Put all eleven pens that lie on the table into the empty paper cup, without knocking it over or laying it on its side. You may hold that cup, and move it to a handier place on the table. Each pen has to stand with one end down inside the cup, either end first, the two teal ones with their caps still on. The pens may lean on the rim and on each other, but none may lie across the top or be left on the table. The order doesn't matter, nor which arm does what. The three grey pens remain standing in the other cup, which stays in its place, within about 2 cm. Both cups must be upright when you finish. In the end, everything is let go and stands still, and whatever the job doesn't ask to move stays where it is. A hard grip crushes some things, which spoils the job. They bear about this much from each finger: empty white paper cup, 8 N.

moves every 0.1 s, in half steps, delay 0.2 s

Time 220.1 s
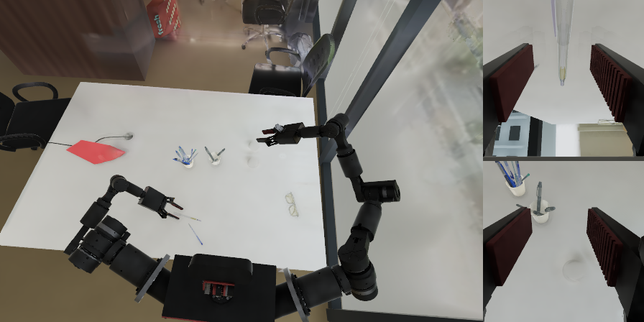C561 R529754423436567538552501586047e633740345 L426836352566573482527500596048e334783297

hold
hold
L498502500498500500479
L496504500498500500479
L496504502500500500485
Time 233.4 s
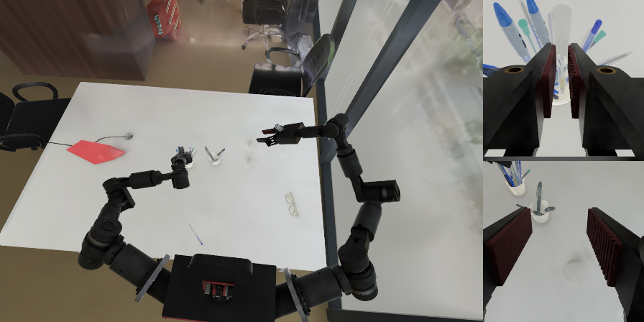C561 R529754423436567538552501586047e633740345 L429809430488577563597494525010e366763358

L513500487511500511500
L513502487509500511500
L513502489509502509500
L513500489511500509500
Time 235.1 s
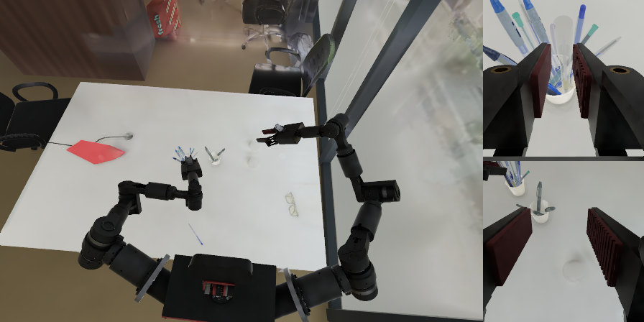C561 R529754423436567538552501586047e633740345 L434807424476561576596507526018e379768358

L500424482495500494531
L487418489491500489531
L483416490491500487521
L481416492491500487505
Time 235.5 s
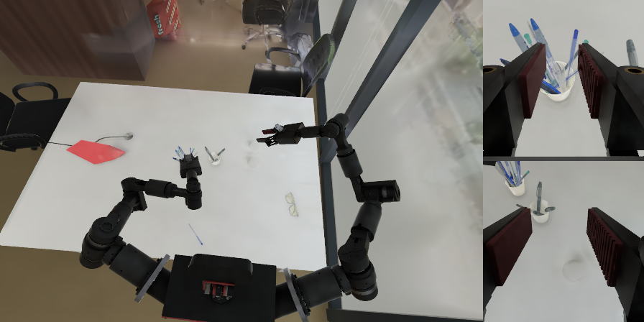C561 R529754423436567538552501586047e633740345 L436794419478564574597505525036e383765361

L490452497495500492500e505492508
L498484500e506504497
hold
hold
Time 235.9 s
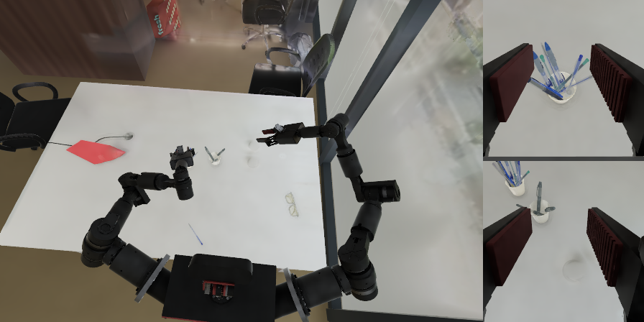C561 R529754423436567538552501586047e633740345 L432780419482568571597499525048e383760364

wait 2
L502486476483498496500
L505470451469498493500
L512462442465498490500
L512462442463496488500
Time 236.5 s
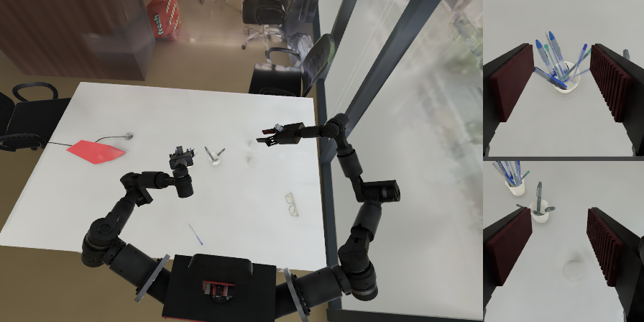C561 R529754423436567538552501586047e633740345 L432779415482574565597501526048e386760364

L511476467479498492500
L507490491
hold
hold
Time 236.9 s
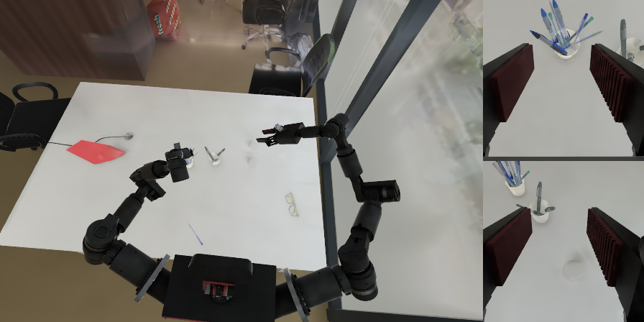C561 R529754423436567538552501586047e633740345 L433773406486586549596500528048e396756367

L501518494494500499500e496508496
L507568473479502494500e484534484
L512628440461502488500e466564465
L512674402442500482500e450588445
L512694364429494475500e436600426
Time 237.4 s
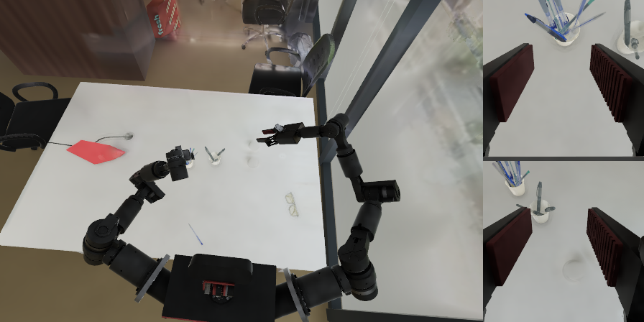C561 R529754423436567538552501586047e633740345 L435782402489591540597500526048e394761364

L513688330421486470500e426602407
L513660310418480468500e423596391
L514622308420472468500e422582381
L516582325426466469500e426564381
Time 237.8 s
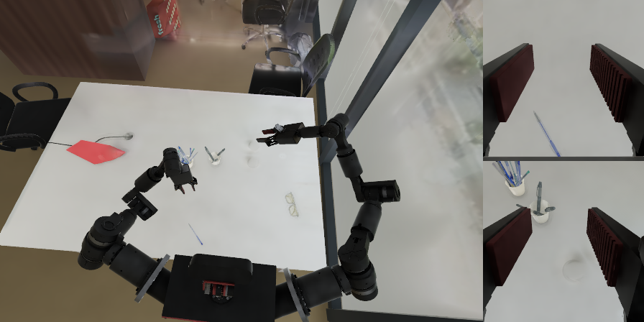C561 R529754423436567538552501586047e633740345 L439820372508599489594495533048e381780348

L514546360439464474500e435546392
L510524400454470481500e449530413
L504512443473482489500e470516447
L500504478490492497500e488506477
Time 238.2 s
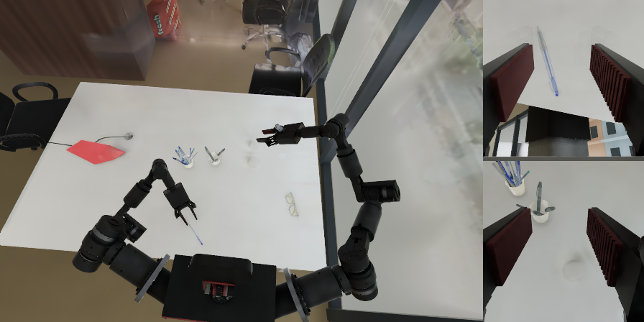C561 R529754423436567538552501586047e633740345 L442836339535579450583498556048e367792327

L500500496
hold
hold
hold
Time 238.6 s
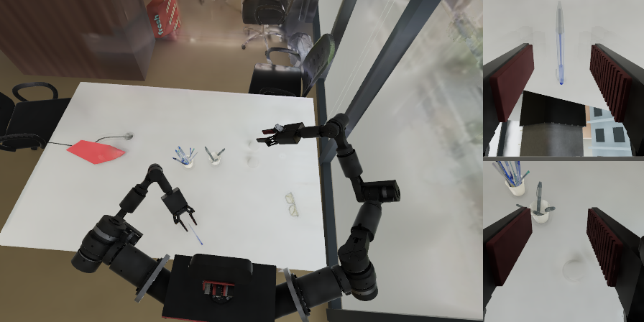C561 R529754423436567538552501586047e633740345 L442837334541573445580501560048e364794321

L500502500500500500474
L498504500500498500474
L496504500500498500482
L496504500
L498504500
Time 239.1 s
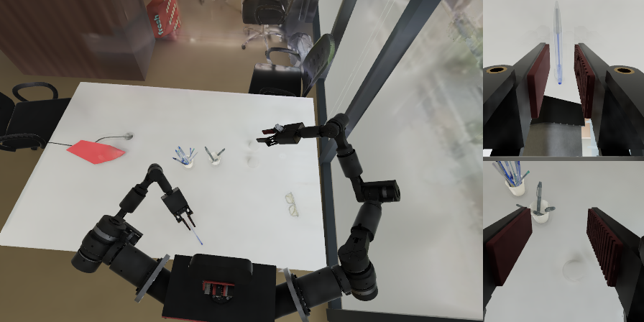C561 R529754423436567538552501586047e633740345 L442837334541573446579500561019e364794321

L498504500
L500506500
L500506500
L500504500
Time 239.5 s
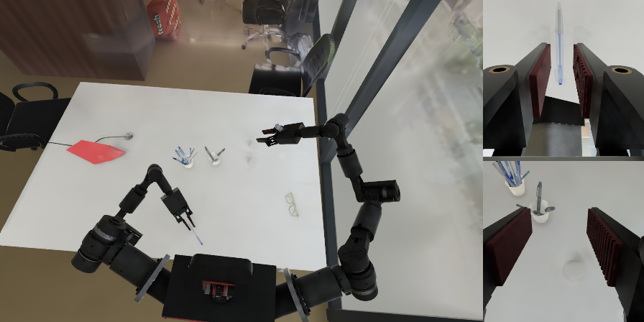C561 R529754423436567538552501586047e633740345 L442837334542573446579500561019e363794320

L500506500
L498506500
L498506500
L500506500
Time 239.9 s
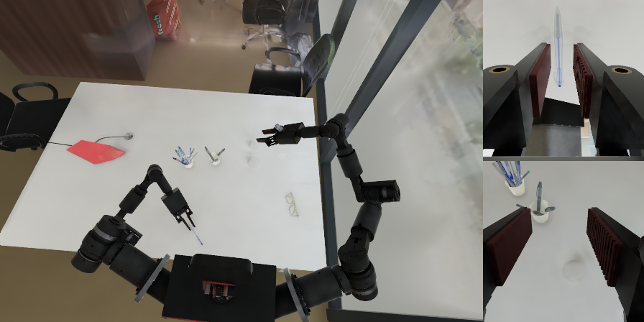C561 R529754423436567538552501586047e633740345 L442838334542573446579500561019e363794320

L500504500
L500504500
L500506500
L500506500
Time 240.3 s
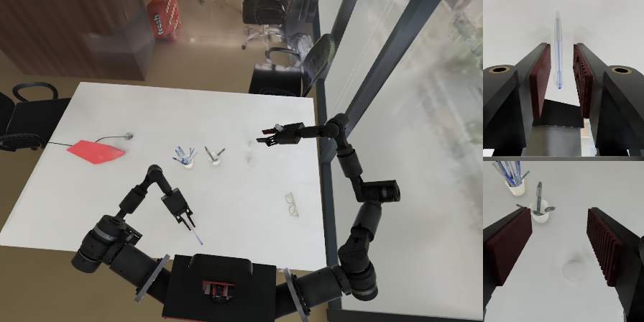C561 R529754423436567538552501586047e633740345 L442839335542573446579500562019e363794320

L500506500
L500506500
L500500500
hold
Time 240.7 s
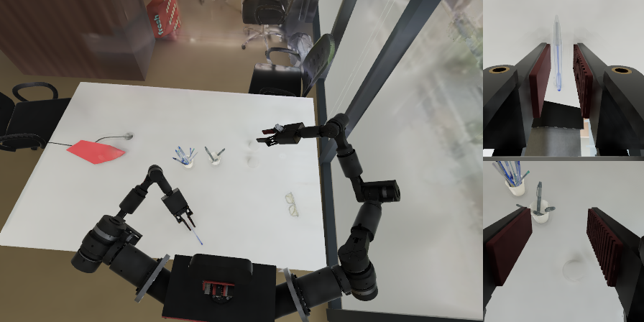C561 R529754423436567538552501586047e633740345 L442840335542573446579500562019e363794320

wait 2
L500502500500500500486
L500502500500500500486
L500502500500500500491
L498502498
hold
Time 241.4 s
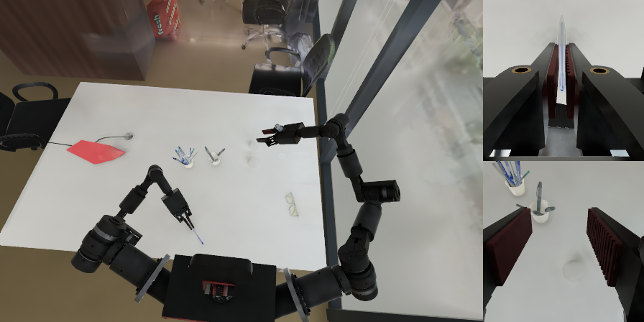C561 R529754423436567538552501586047e633740345 L442840335542573446579500562005e363794320

hold
L500476500500500500505
L498450500
L498418500513508507500
L498398502526514513500
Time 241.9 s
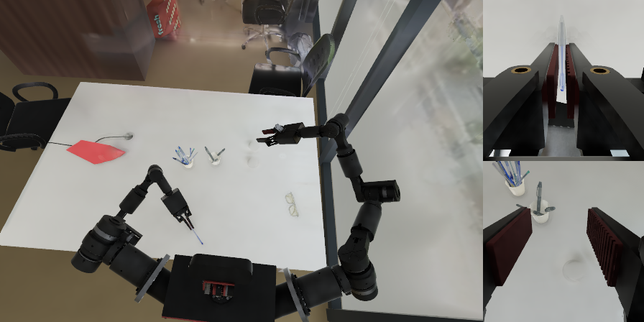C561 R529754423436567538552501586047e633740345 L442837334542573445579501562006e364794321

L500390504534518515500
L501388506534518517500
L501388508534516517500
L503388508536514514500
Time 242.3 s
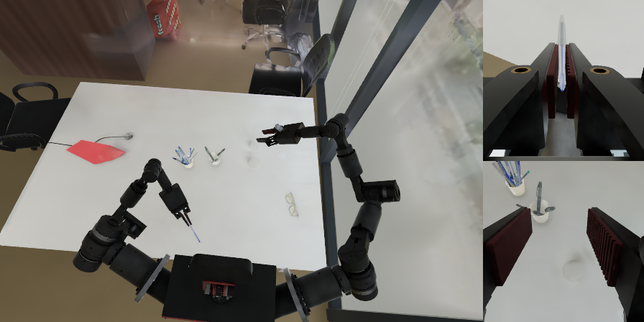C561 R529754423436567538552501586047e633740345 L442816334530585456583500556006e370789334

L503434506521510506500
L505480508508508499500e505476526
Le491490507
hold
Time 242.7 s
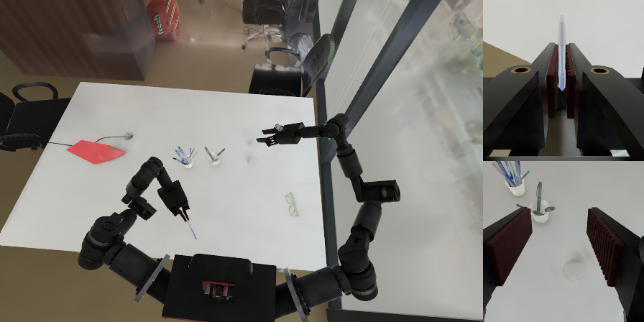C561 R529754423436567538552501586047e633740345 L442799335519593470587498549006e382779351

hold
hold
L504500518504500502500e501490510
L511500569519502508500e505462534
L516496637536502514500e508426561
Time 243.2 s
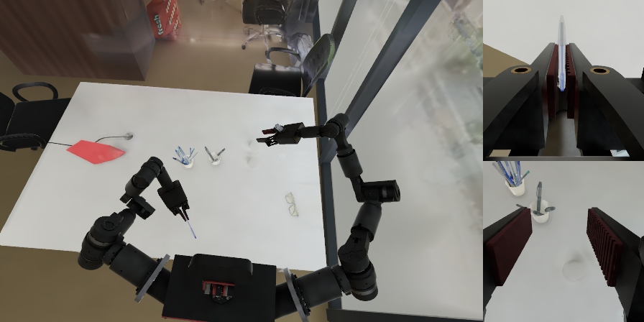C561 R529754423436567538552501586047e633740345 L442799335519594470587498549006e381776353

L513482702553500523500e510394575
L498454752565498530500e512368577
L472416780572494533500e505354568
L448378777572490535500e501356552
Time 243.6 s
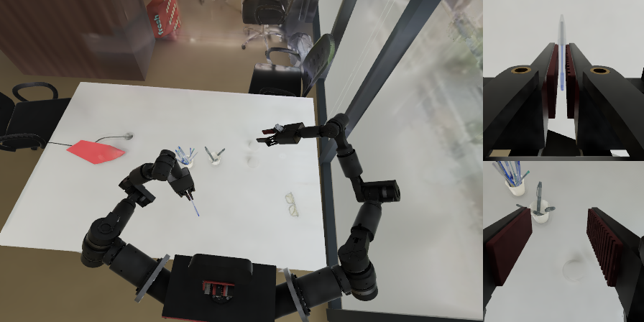C561 R529754423436567538552501586047e633740345 L444797367506600499589495545006e383761363

L428356743564488534500e496372535
L428360684551488525500e494398519
L447404610532490515500e493438509
L476460543513494507500e498474502
